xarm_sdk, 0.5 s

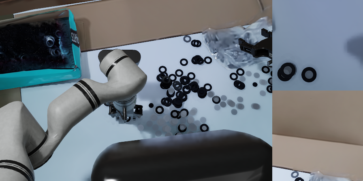R 425 -318 142, 77 24 -60, 28 -96 -2, 63. L 300 41 18, 0 0 -100, -17 -99 0, 38. Camera 45 51 928, 34 -5 -94, -15 -99 0
right.set_servo_cartesian([424.7, -317.7, 141.8, -178.1, -53.4, 14.9])
right.set_gripper_position(850)
left.set_servo_cartesian([300.0, 41.0, 17.8, -179.9, -0.2, -9.8])
left.set_gripper_position(511)

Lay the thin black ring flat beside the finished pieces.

left.set_servo_cartesian([300.0, 41.4, 11.7, -179.9, -0.2, -9.9])
left.set_gripper_position(496)
